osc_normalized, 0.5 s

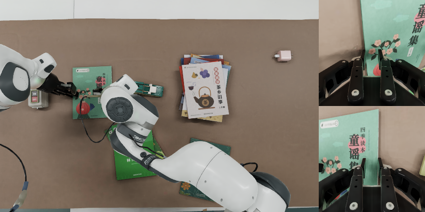R 619 217 19, 34 31 -89, 4 -95 -31, 26. L 602 367 19, -20 -34 -92, 0 -94 35, 26. Camera 455 11 861, 11 0 -99, -1 -100 0

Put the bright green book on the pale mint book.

[-0.005, -0.162, 0.189, -0.157, 0.017, -0.049, 0.40, -0.052, 0.103, 0.205, 0.142, -0.010, -0.019, 0.40]
